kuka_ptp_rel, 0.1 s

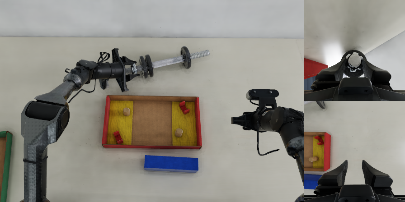R joints -7 82 -48 8 40 -13, 305 -324 136, 34 1 -94, 1 -100 -1, 41. L joints -10 140 -99 -77 40 -49, 543 70 50, 42 -70 -58, 91 27 33, 46. Camera 11 0 909, 42 0 -91, 2 -100 1

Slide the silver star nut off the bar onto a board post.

R: GRIP(42.4)
L: PTP_REL {A1 1.24, A2 -0.75, A3 1.58, A4 -0.33, A5 0.76, A6 1.49}
L: GRIP(0.0)
